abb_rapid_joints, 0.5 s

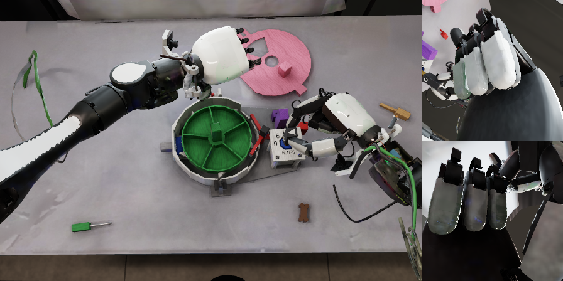R joints -61 -55 67 6 60 -10, 417 -139 135, -8 98 -18, -99 -9 -4, 18, tips 32 91 72, 37 50 76, 25 72 2, 41 69 -11, 56 66 -23. L joints 17 -80 84 74 -22 11, 536 -9 153, -11 -35 -93, 43 -86 27, 79, tips 24 -127 76, 29 -24 86, 11 -76 7, 25 -76 -5, 41 -76 -18. Camera 149 -4 856, 33 4 -94, 1 -100 -3
T_ROB_R: MoveAbsJ [-60.7,-55.4,67.1,5.7,60.4,-10.0], vmax, fine, tool0;
T_ROB_R: g_MoveTo 18.0;
T_ROB_R: Set_thumb [32.4,90.8,71.8];
T_ROB_R: Set_index [36.9,49.5,76.2];
T_ROB_R: Set_middle [25.0,71.8,1.7];
T_ROB_R: Set_ring [40.6,68.6,-10.6];
T_ROB_R: Set_little [56.1,65.7,-22.8];
T_ROB_L: MoveAbsJ [16.8,-80.3,84.2,74.3,-21.8,10.9], vmax, fine, tool0;
T_ROB_L: g_MoveTo 79.3;
T_ROB_L: Set_thumb [23.7,-126.7,75.8];
T_ROB_L: Set_index [29.1,-24.2,85.9];
T_ROB_L: Set_middle [10.8,-76.4,7.1];
T_ROB_L: Set_ring [25.3,-76.4,-5.0];
T_ROB_L: Set_little [40.6,-76.1,-17.7];

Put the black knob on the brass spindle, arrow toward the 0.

T_ROB_R: MoveAbsJ [-61.5,-57.1,68.4,6.2,61.2,-10.3], vmax, fine, tool0;
T_ROB_R: g_MoveTo 0.0;
T_ROB_R: Set_thumb [32.4,90.9,71.8];
T_ROB_L: g_MoveTo 78.2;
T_ROB_L: Set_thumb [23.8,-126.3,75.8];
T_ROB_L: Set_index [29.2,-24.8,85.9];
